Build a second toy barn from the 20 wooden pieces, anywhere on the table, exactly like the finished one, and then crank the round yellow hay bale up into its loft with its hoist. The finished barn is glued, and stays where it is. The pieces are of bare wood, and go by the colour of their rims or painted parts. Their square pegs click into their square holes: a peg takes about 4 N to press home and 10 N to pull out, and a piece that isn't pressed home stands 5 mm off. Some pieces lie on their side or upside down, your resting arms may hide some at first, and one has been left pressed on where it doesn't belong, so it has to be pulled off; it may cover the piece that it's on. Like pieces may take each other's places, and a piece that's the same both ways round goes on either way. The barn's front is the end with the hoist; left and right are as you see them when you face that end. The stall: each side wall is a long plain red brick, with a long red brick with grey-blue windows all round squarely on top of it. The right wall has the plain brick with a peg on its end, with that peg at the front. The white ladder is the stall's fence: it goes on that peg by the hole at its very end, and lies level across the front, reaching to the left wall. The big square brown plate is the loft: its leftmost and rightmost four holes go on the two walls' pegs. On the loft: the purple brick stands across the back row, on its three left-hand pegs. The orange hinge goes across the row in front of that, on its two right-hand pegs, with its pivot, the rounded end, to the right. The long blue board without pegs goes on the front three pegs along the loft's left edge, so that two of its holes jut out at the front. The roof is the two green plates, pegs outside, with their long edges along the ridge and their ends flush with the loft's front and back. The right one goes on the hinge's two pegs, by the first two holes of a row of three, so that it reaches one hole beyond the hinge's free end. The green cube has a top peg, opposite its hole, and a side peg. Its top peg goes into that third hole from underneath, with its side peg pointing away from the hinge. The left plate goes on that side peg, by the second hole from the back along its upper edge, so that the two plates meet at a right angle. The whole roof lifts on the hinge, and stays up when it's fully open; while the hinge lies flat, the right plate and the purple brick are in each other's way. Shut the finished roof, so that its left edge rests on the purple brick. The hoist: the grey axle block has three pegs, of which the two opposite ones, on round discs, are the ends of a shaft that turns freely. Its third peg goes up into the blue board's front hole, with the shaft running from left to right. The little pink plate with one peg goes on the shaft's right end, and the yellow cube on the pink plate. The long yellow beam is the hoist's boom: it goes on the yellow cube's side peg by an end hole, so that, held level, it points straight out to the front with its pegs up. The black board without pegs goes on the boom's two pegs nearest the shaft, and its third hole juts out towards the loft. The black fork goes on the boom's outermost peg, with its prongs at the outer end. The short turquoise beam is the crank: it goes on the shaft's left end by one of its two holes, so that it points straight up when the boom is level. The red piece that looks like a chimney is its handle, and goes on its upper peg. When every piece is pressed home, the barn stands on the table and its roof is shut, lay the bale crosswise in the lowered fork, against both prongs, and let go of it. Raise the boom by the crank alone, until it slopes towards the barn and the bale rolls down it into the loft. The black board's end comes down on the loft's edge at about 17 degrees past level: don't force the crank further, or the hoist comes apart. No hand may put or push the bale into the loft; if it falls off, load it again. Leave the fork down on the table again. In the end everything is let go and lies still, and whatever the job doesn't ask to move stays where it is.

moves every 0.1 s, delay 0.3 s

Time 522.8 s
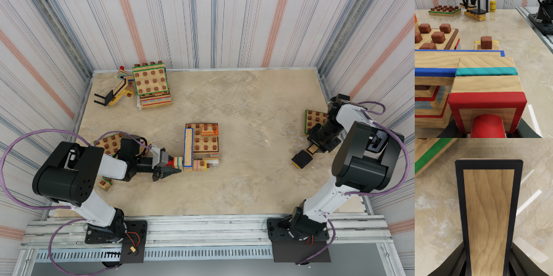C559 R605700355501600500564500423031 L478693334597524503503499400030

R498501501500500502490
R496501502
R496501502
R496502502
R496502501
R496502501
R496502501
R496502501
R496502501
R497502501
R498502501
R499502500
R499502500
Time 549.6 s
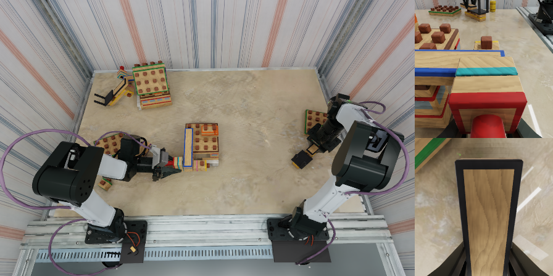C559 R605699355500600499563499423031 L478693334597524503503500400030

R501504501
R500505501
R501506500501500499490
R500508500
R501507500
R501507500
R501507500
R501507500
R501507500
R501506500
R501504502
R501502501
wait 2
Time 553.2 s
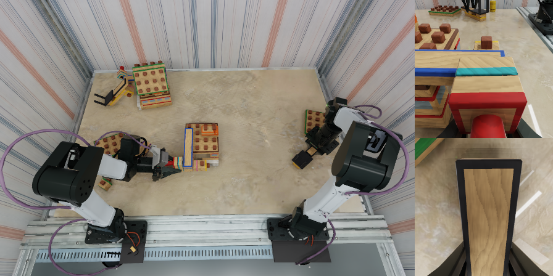C559 R605703355502600501564499423031 L478693334597524503503500400030

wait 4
R498487496497500502490
R497474491496500501490
R497462492496500501490
R498454494
R499453496500500500490
R499455496
R497461494
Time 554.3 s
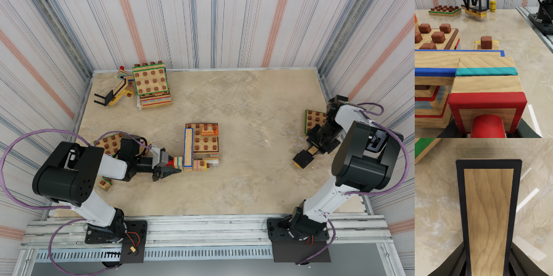C559 R605700354501600498564497423031 L478693334597524503503500400030

R497465494
R496464492
R496461490499500501490
R493453491
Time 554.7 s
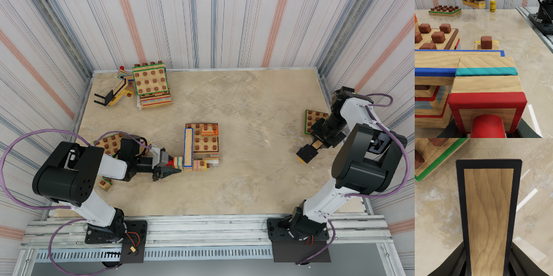C559 R605691356502600498564498423031 L478693334597524503503500400030

R491446492
R477445499500496501490
R464446505500493501490
R452459506500491501490
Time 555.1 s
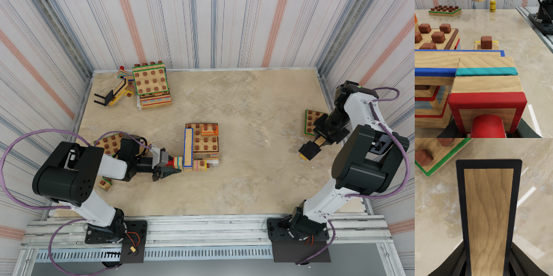C559 R606683356502600498564497423031 L478693334597524503503500400030

R451473505499492501490
R454484502497493502490
R456487502498494502490
R456489503498494501490
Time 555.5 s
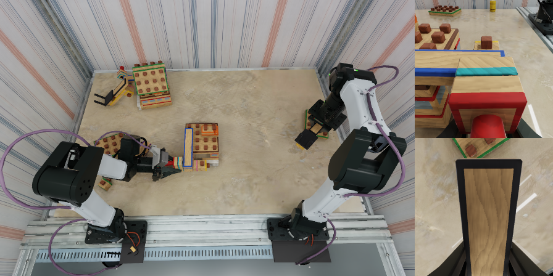C559 R594672362503600502573499431031 L478693334597524503503500400030

R455493502497494501490
R455494500497493501490
R456494498497493501490
R456493497497494501490
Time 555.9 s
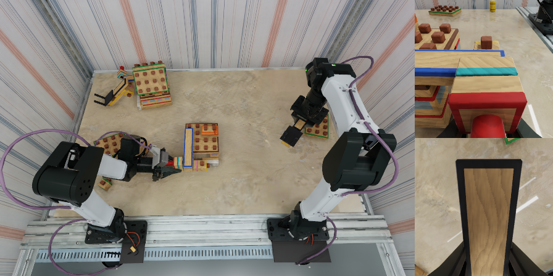C559 R579670365502600503580500440031 L478693334597524503503500400030

R456493495497494501490
R456493493497494501490
R456494490497494501490
R456493487497493501490
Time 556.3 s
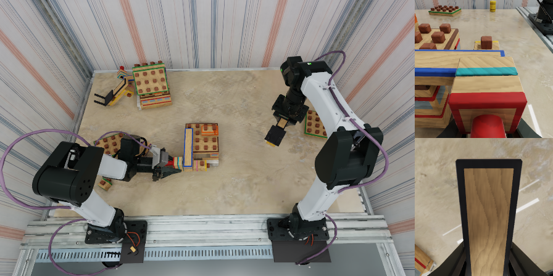C559 R564670366502600503586500449031 L478693334597524503503500400030

R456493486497493500490
R458494484496494500490
R458494483496494500490
R460494480496494500490
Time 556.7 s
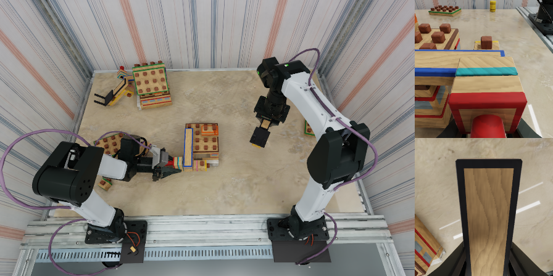C559 R549670364501600503591500459031 L478693334597524503503500400030

R460494478496494500490
R461494476497494500490
R462494474497494500490
R463495474497494499490
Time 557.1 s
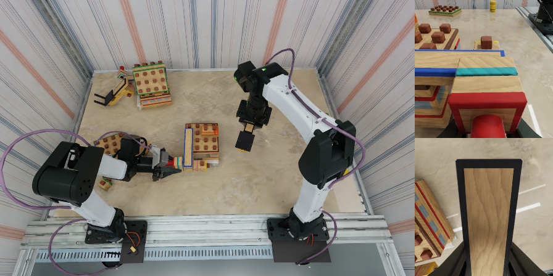C559 R535670360501600503595500469031 L478693334597524503503500400030

R464495473497494499490
R465495471496494499490
R467495469496494499490
R468494467497494499490
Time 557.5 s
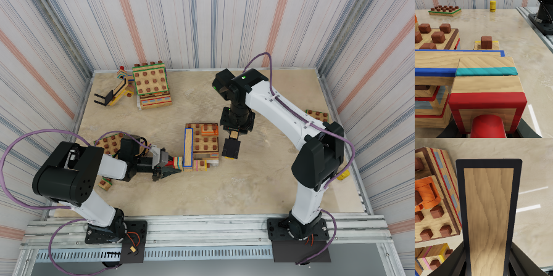C559 R523670354500600503598501479031 L478693334597524503503500400030

R469495466497494499490
R470495465497494499490
R470496465497494499490
R472497466497494499490
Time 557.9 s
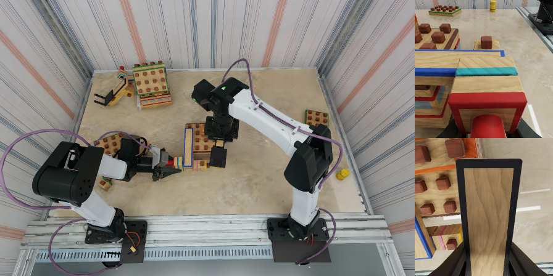C559 R509670345499600503600501490031 L478693334597524503503500400030

R476498469498495499490
R484497476498497499490
R491503485
R495508491498501500490
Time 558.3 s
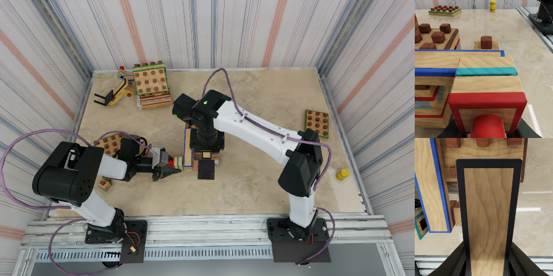C559 R498671335499600503600501501031 L478693334597524503503500400030

R496512494
R496513494499500500490
R496510495
R497508496
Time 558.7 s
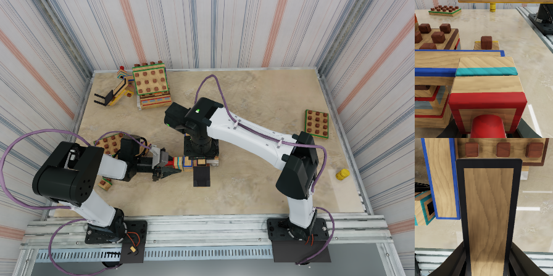C559 R497673332500600502600500502031 L478693334597524503503500400030

R499507496499501501490
R499503496
R499502496499501501490
R500502496
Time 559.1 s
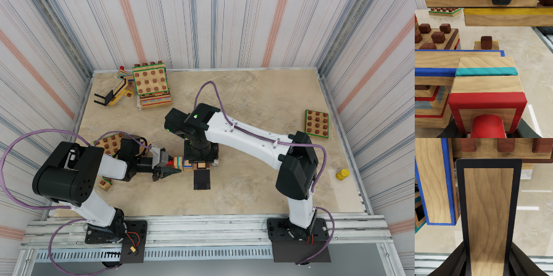C559 R497677331501600502600499503031 L478693334597524503503500400030

R501502495
R500500495
R499496496
R498494497
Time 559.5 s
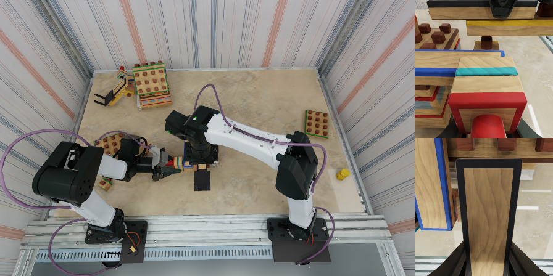C559 R497679331501600502600499503031 L478693334597524503503500400030

R499494496
R499494496
R499494496
R499494496
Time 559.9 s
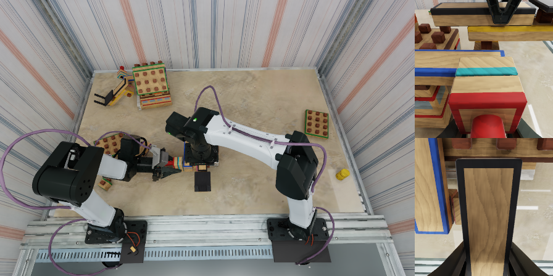C559 R497680331501600501600499503031 L478693334597524503503500400030

R500494497
R500494497
R500494498
R500495498
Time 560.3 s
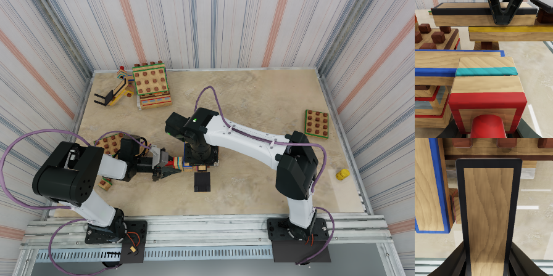C559 R497680330501600501600499502031 L478693334597524503503500400030

R500497498
R501498498
hold
hold
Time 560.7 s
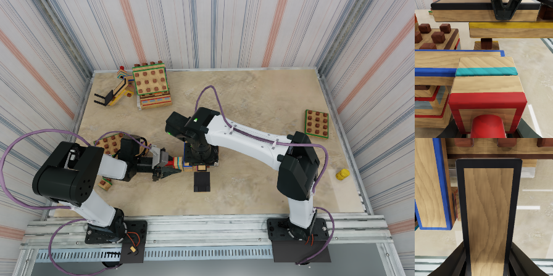C559 R497679330500600502600500502031 L478693334597524503503500400030

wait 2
R502502500498500498490
R502504500497500497490
R502505501497500497490
R500505503498500498490
R499505504
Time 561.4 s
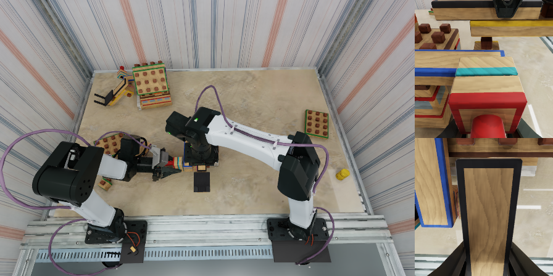C559 R497679330500600501600500502031 L478693334597524503503500400030

R499506504
R499505504
R499506503
R499505503
R499506503
R500507502
R501508502499500497490
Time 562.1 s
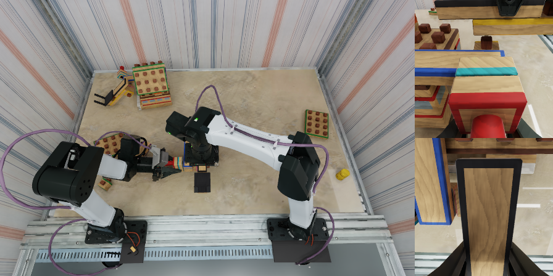C559 R497678329500600500600500502031 L478693334597524503503500400030

R502506501
R501503501
hold
hold
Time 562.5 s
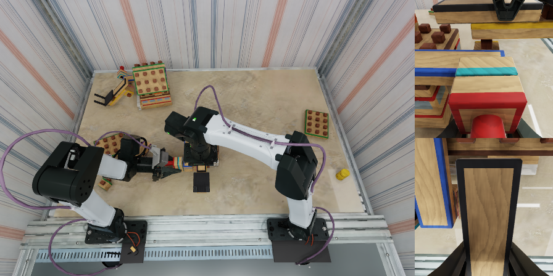C559 R496680330501600500600499502031 L478693334597524503503500400030

hold
hold
hold
R500501500
R501503500
R501503500
R501503501
R501502500
R500503500
R500503500
R500503500
R500502500
R500503500
R500503500
R500502500
R500502500
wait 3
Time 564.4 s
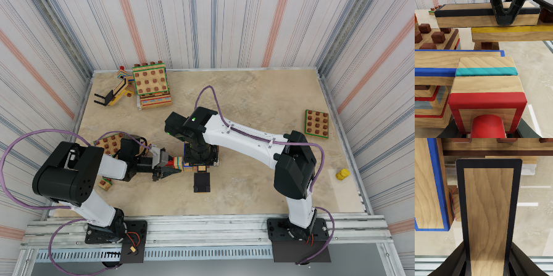C559 R497680330502600499600498502031 L478693334597524503503500400030

hold
hold
R499501500
hold
hold
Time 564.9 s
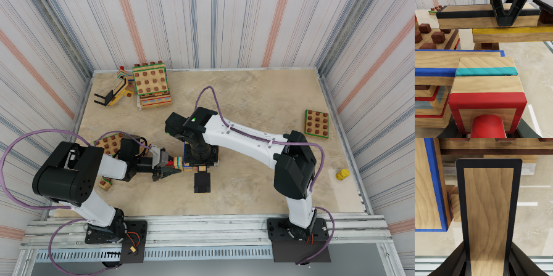C559 R497681330502600499600498502031 L478693334597524503503500400030

hold
R500498499
R501498499
R501498500
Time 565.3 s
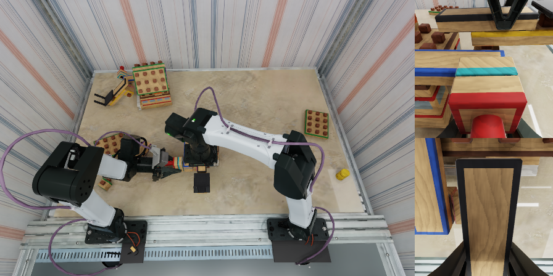C559 R497681330502600499600498502031 L478693334597524503503500400030

R501498500
hold
R501498500
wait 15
R500502500
R500505500
R500505500
R500504500
R500504500
R500504500
R500504500
R500504500
R500504500
R500503500
R500502500
hold
hold
hold
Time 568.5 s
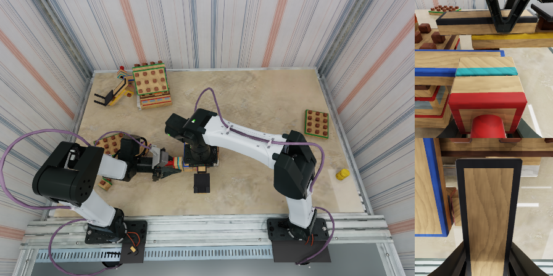C559 R497682330502600499600498502031 L478693334597524503503500400030

hold
R500501500499500500514
R500501500499500501513
R500500500499500501512
hold
R497497501
R497497501
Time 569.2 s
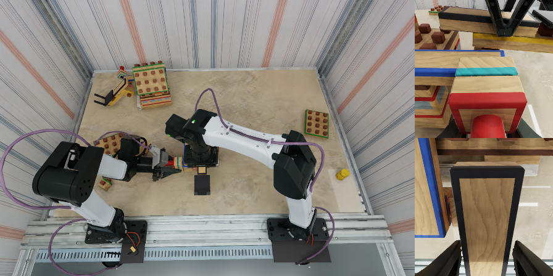C559 R497683329503600498600497502043 L478693334597524503503500400030

R499488499500500500500
R501479498499500499500
R500474499
R500475498500500499500
R501481498499500499500
R500485499499500499500
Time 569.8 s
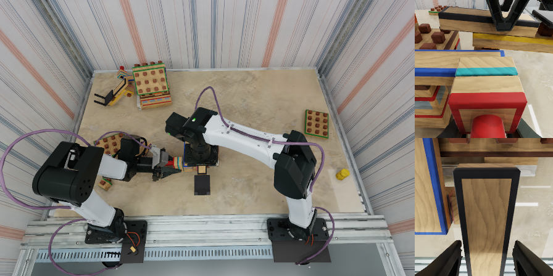C559 R496680330501600499600499502043 L478693334597524503503500400030

R494481502501500501500
R489479504501500503500
R480475509502501509500
R474474513502503513500
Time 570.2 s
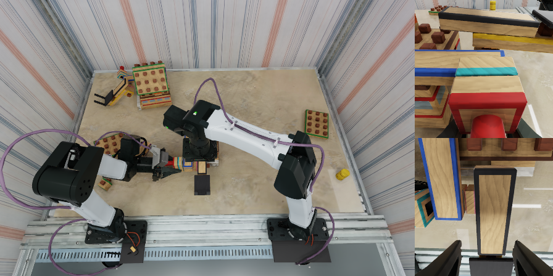C559 R495673331498600501600502502043 L478693334597524503503500400030

R477484513500504513540
R480492512499505513540
R482499512498505513527
R480497512499506515507
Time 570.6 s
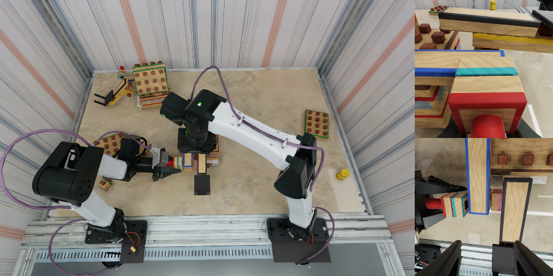C559 R489661335484599507599516502062 L478693334597524503503500400030

R481493514499508520500
R481486516500509526500
R483481517501510530500
R482478519501509533500
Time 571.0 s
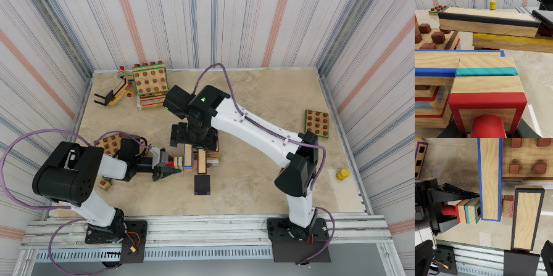C559 R487663338477597504597524497088 L478693334597524503503500400030

R483478518502508534500
R484478518502507534500
R487477516503506534500
R488473514504504535500
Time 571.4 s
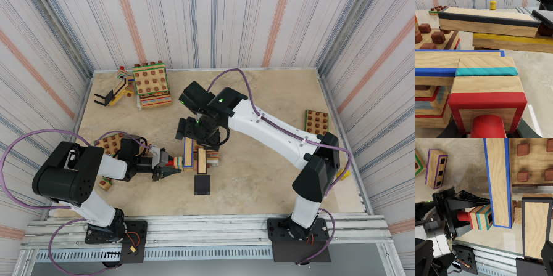C559 R488662342456589506588545487088 L478693334597524503503500400030

R492471511505503536500
R495469509506501536500
R500468505507500536500
R503466502509498536500
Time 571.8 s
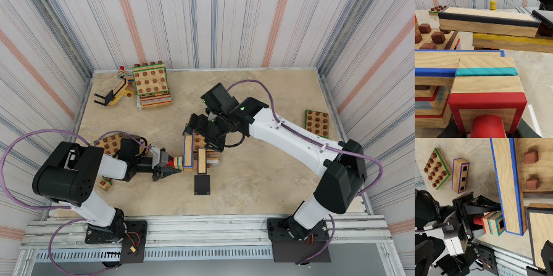C559 R491662344436576509574565480088 L478693334597524503503500400030

R508467495511497536500
R511466491513495536500
R509467489514494532500
R506467490516493528500
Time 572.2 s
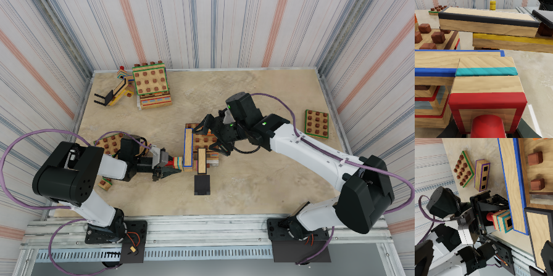C559 R498661343418556513553582479088 L478693334597524503503500400030

R505468490516493524500
R507472489516494522500
R509487490516494520500
R510501490516495519500
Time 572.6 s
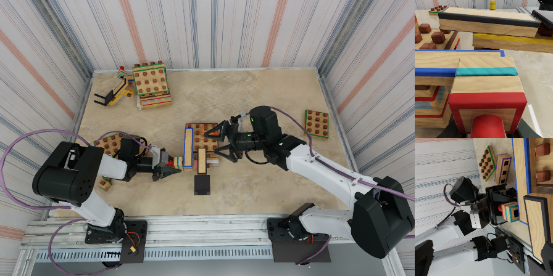C559 R504659339408536515534593487088 L478693334597524503503500400030

R508507491516495517500
R503511495513496513500
R498514501512497510500
R497519503509498508500
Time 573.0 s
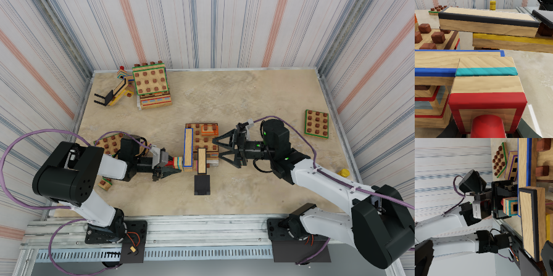C559 R509666335404523516522597494088 L478693334597524503503500400030

R497513503508499507500
R497510500507499506500
R496505498507499506500
R496508496505499504500
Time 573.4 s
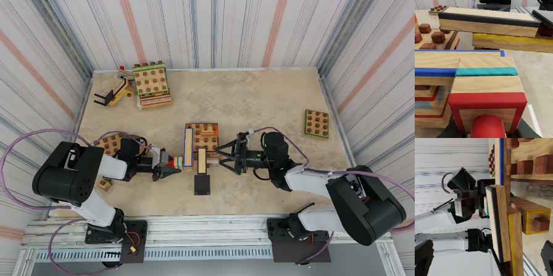C559 R510678335403521516520598495088 L478693334597524503503500400030

R496509496503500503500
R496505498503500503500
R495501499504500504500
R493499500503500503500
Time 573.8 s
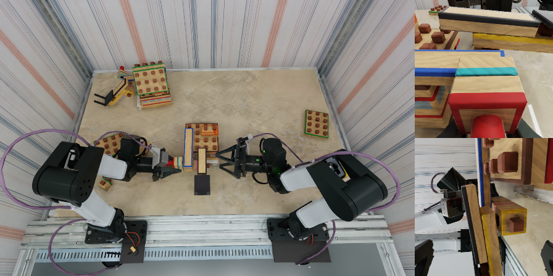C559 R510683334403520516520598495088 L478693334597524503503500400030

R491499499502500503500
R490499500501500502500
R490501501
R490501503500500501500
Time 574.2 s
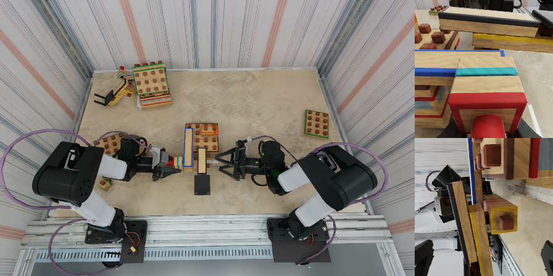C559 R509685333403520514519598496088 L478693334597524503503500400030

R489500504
R491497505
R492495506502501502500
R493493507503501503500
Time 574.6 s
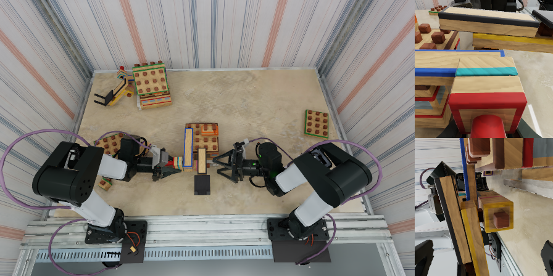C559 R508687332403521513521598493088 L478693334597524503503500400030

R493493507503501503500
R493493507503501503500
R493493507503501503500
R494493506503501503500
R496493504503501502500
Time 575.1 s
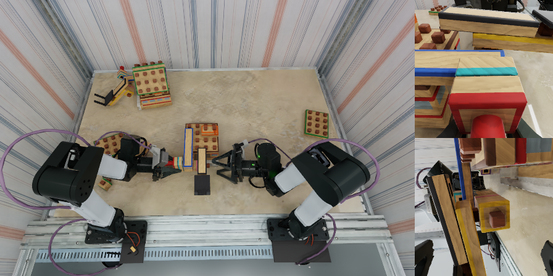C559 R507688332403522513521597492088 L478693334597524503503500400030

R498495503
R499497501
hold
hold
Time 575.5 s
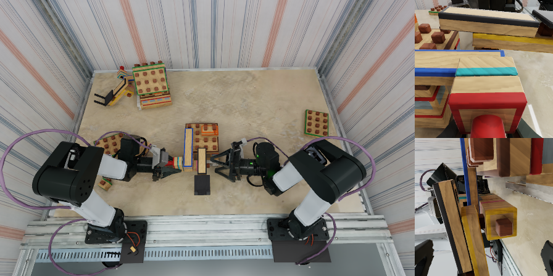C559 R505687333403520514519598494088 L478693334597524503503500400030

hold
R494499502501501501500
R488498504502502501500
R489499504
R490502504
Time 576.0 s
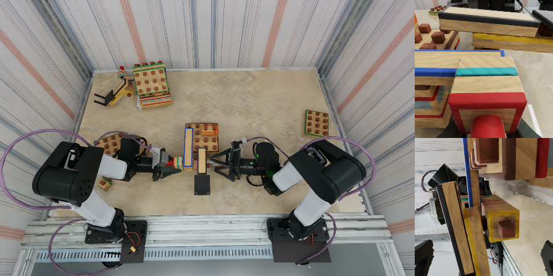C559 R505686333403520514519598495088 L478693334597524503503500400030

R491504504
R490506503
R491505503500500500500
R492505503
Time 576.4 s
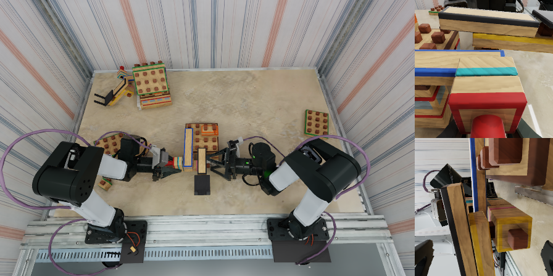C559 R501686334403518515518598497088 L478693334597524503503500400030

R494504502
R493504501
R492504501499500499500
R494504501
